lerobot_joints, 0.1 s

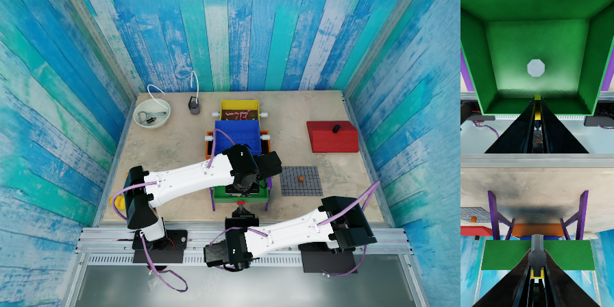R joints 100 103 74 -71 50 -76, 78 4 131, 77 1 -64, -1 100 1, 15. L joints -69 101 94 -80 -10 -69, 146 3 170, 17 1 -99, 0 -100 -1, 7. Camera -108 22 852, 49 3 -87, 1 -100 -2
{"right_j1.pos": 99.6, "right_j2.pos": 103.3, "right_j3.pos": 73.6, "right_j4.pos": -70.5, "right_j5.pos": 49.6, "right_j6.pos": -75.8, "right_grip.pos": 16, "left_j1.pos": -69.5, "left_j2.pos": 100.8, "left_j3.pos": 93.6, "left_j4.pos": -79.7, "left_j5.pos": -9.5, "left_j6.pos": -69.0, "left_grip.pos": 8}

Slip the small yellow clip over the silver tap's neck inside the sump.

{"right_j1.pos": 99.6, "right_j2.pos": 103.3, "right_j3.pos": 73.6, "right_j4.pos": -70.5, "right_j5.pos": 49.7, "right_j6.pos": -75.8, "right_grip.pos": 0, "left_j1.pos": -69.6, "left_j2.pos": 100.1, "left_j3.pos": 92.8, "left_j4.pos": -78.8, "left_j5.pos": -10.2, "left_j6.pos": -69.4, "left_grip.pos": 0}
